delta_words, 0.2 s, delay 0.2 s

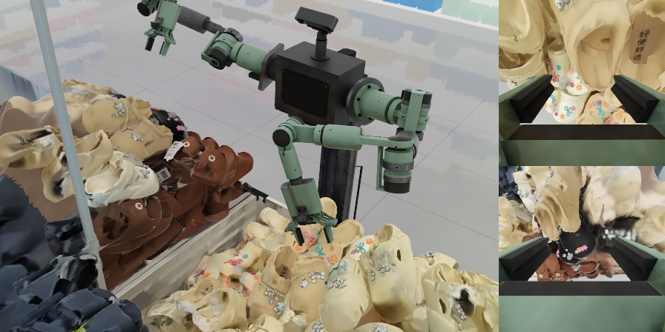R -354 821 1948, -34 84 -43, -72 6 69, 75. L 192 1081 1186, 31 91 -28, -88 39 29, 75. Camera 2248, 0 56 83, 100 0 0

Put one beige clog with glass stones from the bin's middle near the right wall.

R tipaway 0 L left 17 up 39 near 32 tipnear 14 ccw 9 tipright 1
